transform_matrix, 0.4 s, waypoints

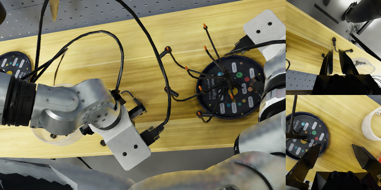R 332 -162 16, 42 24 -87, 59 -80 7, 82. L 207 91 32, 10 9 -99, -63 78 1, 14. Camera -15 -215 697, 37 37 -85, 15 -93 -33
right matrix: 0.685 0.593 0.424 0.332 0.546 -0.803 0.240 -0.162 0.482 0.067 -0.873 0.016; gripper: 0.082
left matrix: -0.769 -0.631 0.101 0.207 -0.624 0.776 0.092 0.091 -0.136 0.008 -0.991 0.032; gripper: 0.014

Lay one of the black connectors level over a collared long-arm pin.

right matrix: 0.696 0.586 0.415 0.330 0.545 -0.807 0.227 -0.164 0.468 0.068 -0.881 0.014
left matrix: -0.924 -0.230 0.305 0.229 -0.212 0.973 0.092 0.157 -0.318 0.020 -0.948 0.064
